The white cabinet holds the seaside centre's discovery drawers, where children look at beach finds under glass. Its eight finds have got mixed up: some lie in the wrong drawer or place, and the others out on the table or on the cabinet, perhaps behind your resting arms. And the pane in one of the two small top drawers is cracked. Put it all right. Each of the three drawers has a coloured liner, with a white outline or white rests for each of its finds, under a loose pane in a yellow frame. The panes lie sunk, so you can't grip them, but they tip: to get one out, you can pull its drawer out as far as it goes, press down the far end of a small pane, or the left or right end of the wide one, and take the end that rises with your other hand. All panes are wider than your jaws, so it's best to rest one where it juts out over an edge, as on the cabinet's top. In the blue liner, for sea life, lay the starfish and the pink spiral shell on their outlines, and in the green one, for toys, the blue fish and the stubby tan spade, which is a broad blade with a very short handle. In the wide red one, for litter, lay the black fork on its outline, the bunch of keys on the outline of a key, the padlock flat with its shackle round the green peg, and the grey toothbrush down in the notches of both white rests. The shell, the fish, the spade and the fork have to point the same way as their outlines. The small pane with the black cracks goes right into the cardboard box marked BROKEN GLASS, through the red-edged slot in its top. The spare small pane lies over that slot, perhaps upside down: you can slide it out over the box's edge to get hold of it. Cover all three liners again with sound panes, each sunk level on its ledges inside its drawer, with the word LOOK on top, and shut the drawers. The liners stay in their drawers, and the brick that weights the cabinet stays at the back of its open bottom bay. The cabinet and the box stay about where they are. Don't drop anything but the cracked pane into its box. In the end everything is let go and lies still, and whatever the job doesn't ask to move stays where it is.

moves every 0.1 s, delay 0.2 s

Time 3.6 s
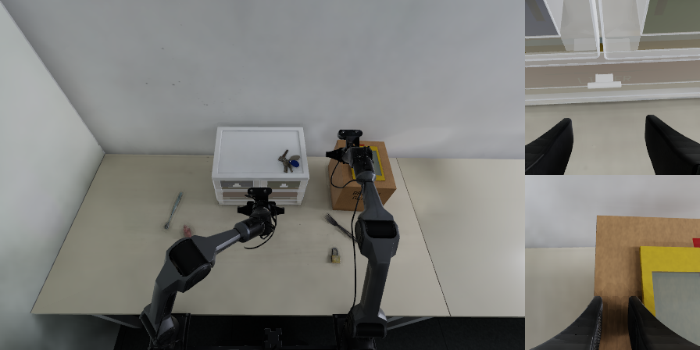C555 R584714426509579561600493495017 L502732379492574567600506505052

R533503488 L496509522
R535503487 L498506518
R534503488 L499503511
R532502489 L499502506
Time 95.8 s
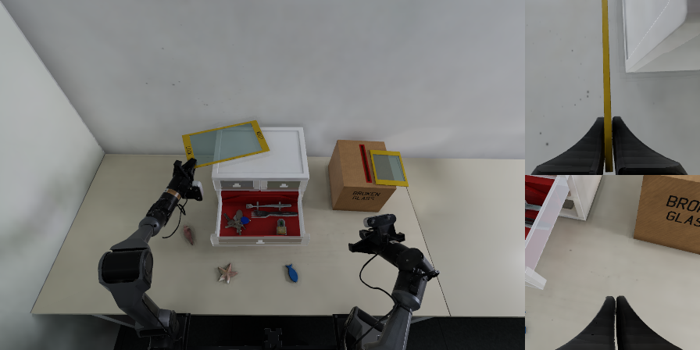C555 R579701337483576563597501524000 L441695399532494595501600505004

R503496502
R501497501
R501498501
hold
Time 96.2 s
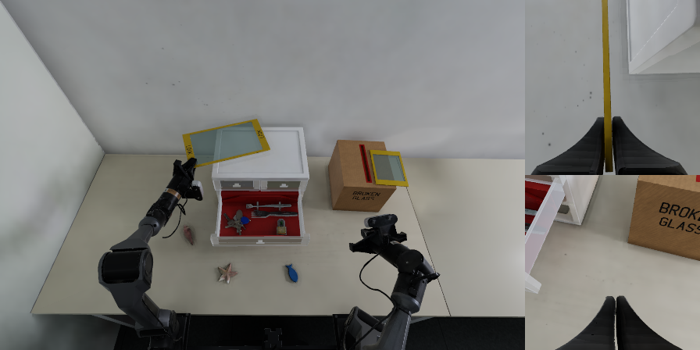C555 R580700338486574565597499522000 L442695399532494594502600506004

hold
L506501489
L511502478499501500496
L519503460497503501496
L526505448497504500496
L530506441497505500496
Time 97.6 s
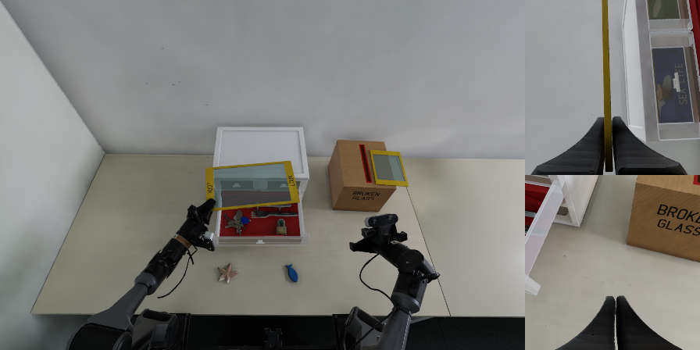C555 R580700338486574566598499522000 L465693351553492585503600507004

L507528489502504511496
L502535504503501515496
L500538513504500518496
L499535514503499517496
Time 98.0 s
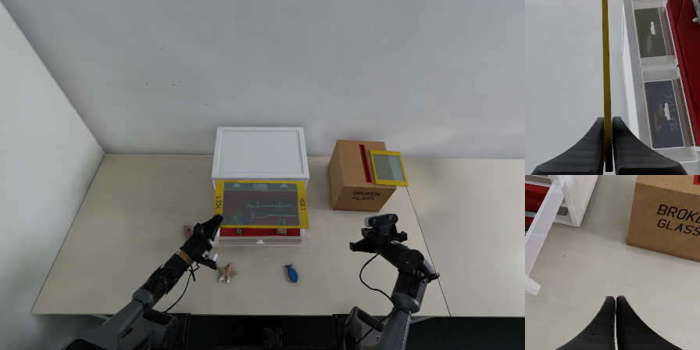C555 R580700338486574566598499522000 L469697344560493580496599512004

L498530512503499514496
L498521507501499509496
L497514504500499504496
L496510501
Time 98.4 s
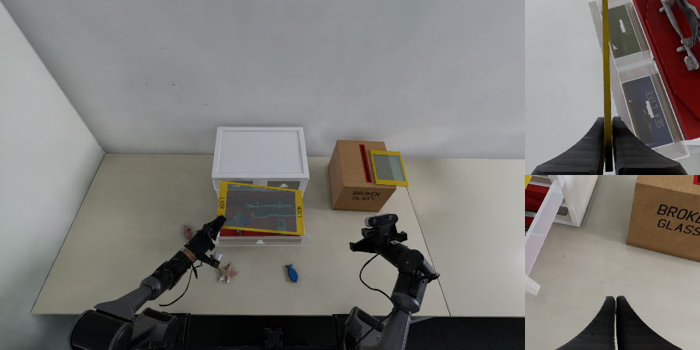C555 R580700338486574566598499522000 L470705348561498579481597517004

L496509501
L497510500497499501496
L498511500497499502496
L498509499497499502496
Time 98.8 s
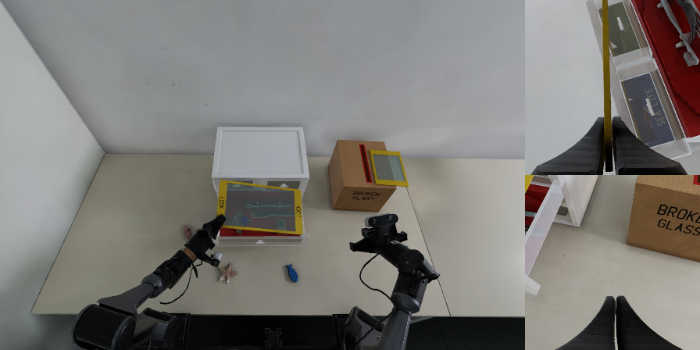C555 R580700338486574566598499522000 L469705349561497579481597518004

L498507500
L499504500
L499502500
hold
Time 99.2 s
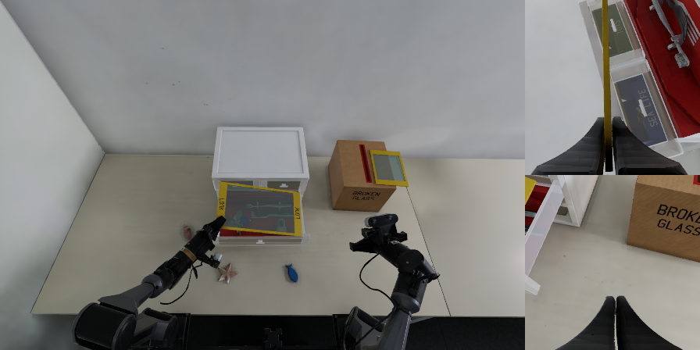C555 R580700338486574566598499522000 L469707348561500580480597516004

hold
hold
hold
hold
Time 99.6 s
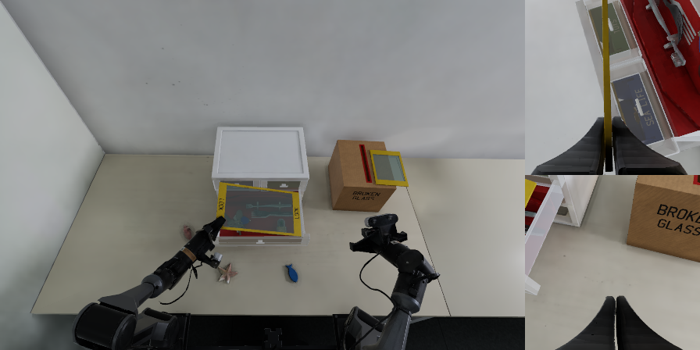C555 R580700338486574566598499522000 L469708349560501580479597515004

hold
L500501504
L499502507500501499496
L499503510
L500501511500501498496
L502502508
L502504505
L502506503
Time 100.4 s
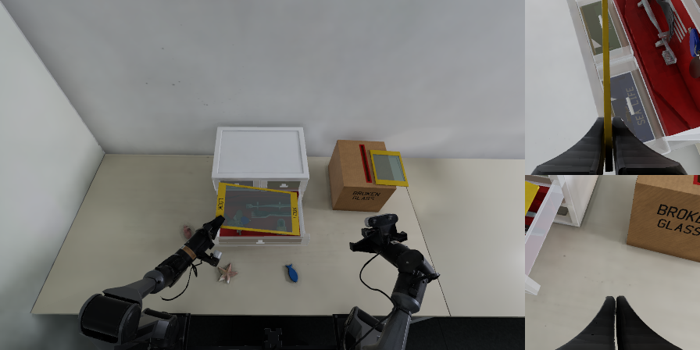C555 R580700338486574566598499522000 L468711351560503580479597512004

L501508502
L501505497
L502503492501501500496
L502500493
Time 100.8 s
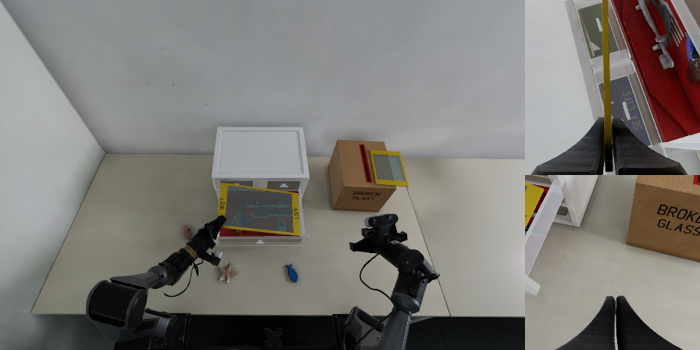C555 R580700338486574566598499522000 L469713352561502580480597513004

L502498495
L503499496499501499496
L504500497497500499496
L505503498494500498496
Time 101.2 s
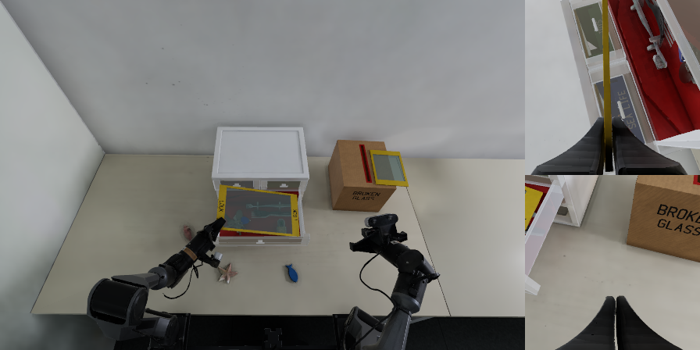C555 R580700338486574566598499522000 L468714351560502580480597512004

L505506499492499498496
L506506500495499499496
L508505501
L507502501
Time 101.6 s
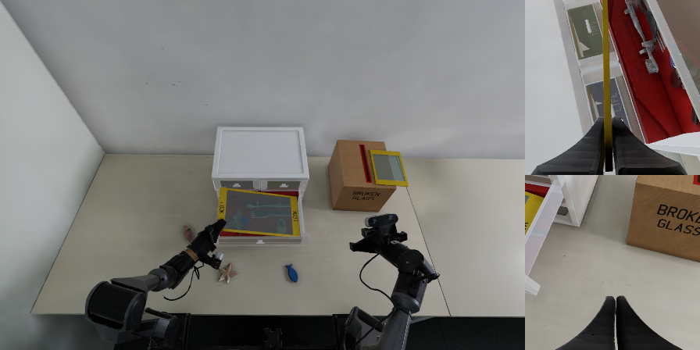C555 R580700338486574566598499522000 L469717350558508581480598504004

L505501501
L504500501
L504500501
L503499501
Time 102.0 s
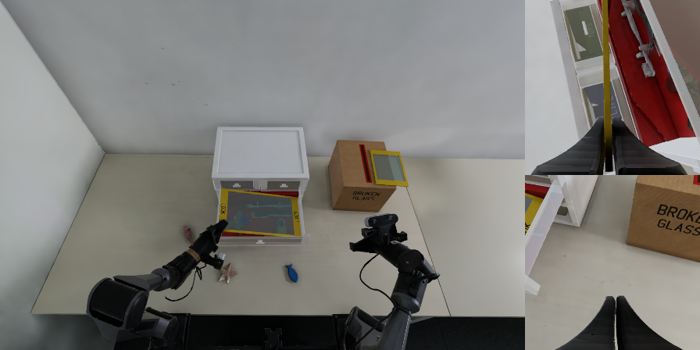C555 R580700338486574566598499522000 L470717350558508581481598505004

L503499501
L503499500
L502499500
hold
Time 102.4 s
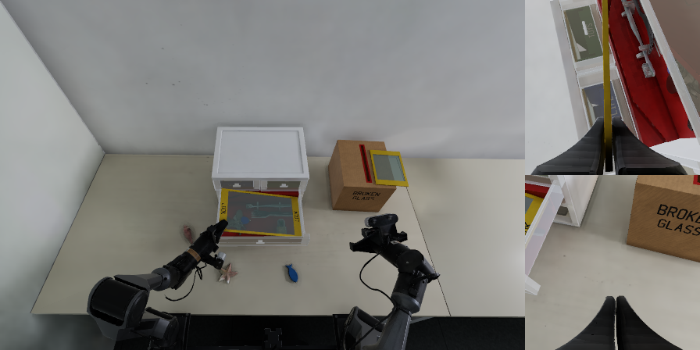C555 R580700338486574566598499522000 L470717350558508581481598505004

hold
hold
hold
L500499500500501499516
L500500500500500499516
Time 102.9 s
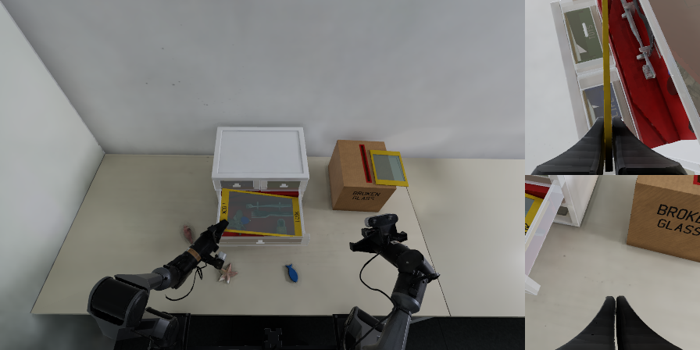C555 R580700338486574566598499522000 L470717350559508581480598505004

L501501499500500500511
L499506499
L497507500498499502500
L498507500
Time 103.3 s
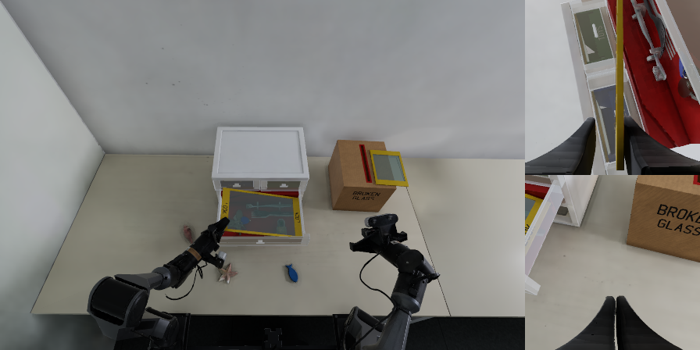C555 R580700338486574566598499522000 L471715350560504580483598507019

L493510497498499502500
L489512493498499502500
L487514491497499503500
L490514490496500503500
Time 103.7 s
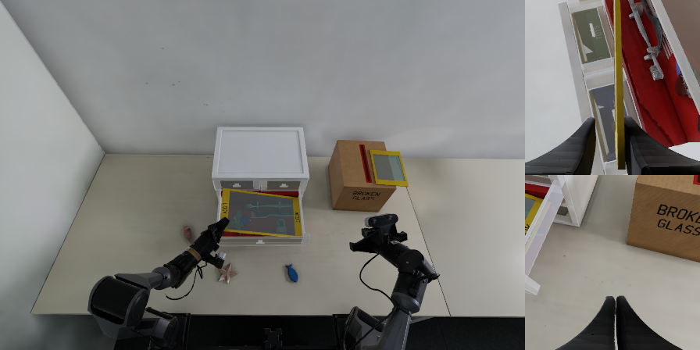C555 R580700338486574566598499522000 L470717350558506581482598506019

L492514490495501504500
L492514489494501504500
L488509481495501503500
L484502474497501501500
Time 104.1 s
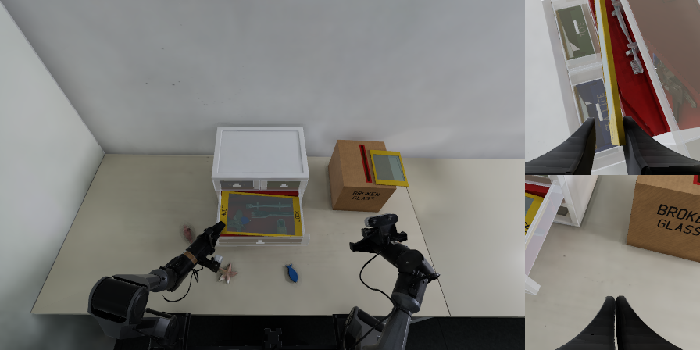C555 R580700338486574566598499522000 L466721348558512581478598502019

L485499474
L488499476
L494500484
L498503490
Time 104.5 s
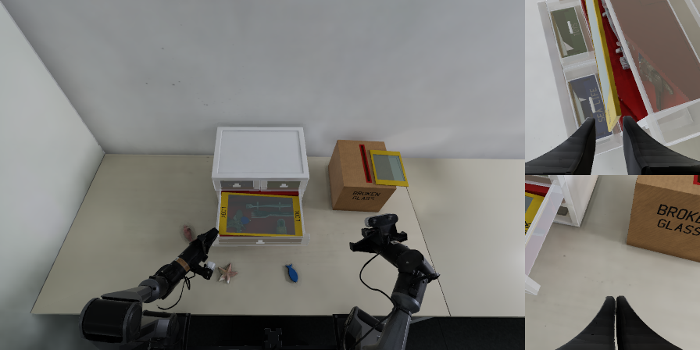C555 R580700338486574566598499522000 L461719342558513581478597501019

L500504494
L499504495
L499505496
L499505496
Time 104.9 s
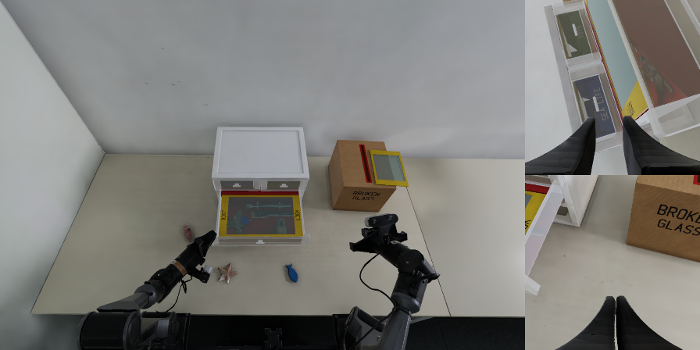C555 R580700338486574566598499522000 L461719340559512580478598502019

L499504497
L499503498
L500501499
L500500499
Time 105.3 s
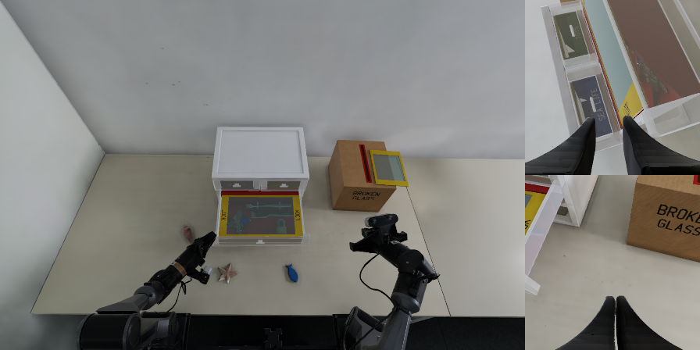C555 R580700338486574566598499522000 L460720339559514580477597500019

hold
hold
hold
hold
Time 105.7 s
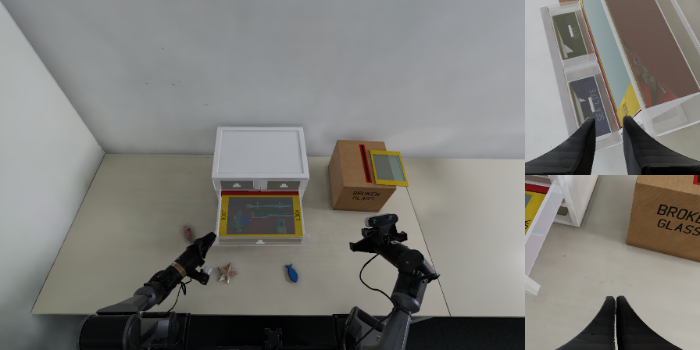C555 R580700338486574566598499522000 L460720339559514580477597500019

L506501497495499493500
L512502493491498486500
L520501491483496475500
L525499491478494467500
L527502490473492463493
L527507488470491463493
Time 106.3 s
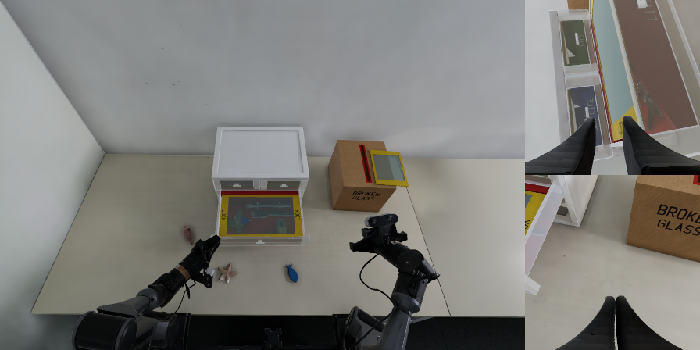C555 R580700338486574566598499522000 L467720335561512579499599485019

L526513490467488465494
L525516492467485466500
L523518498468481468500
L523517503470477469500
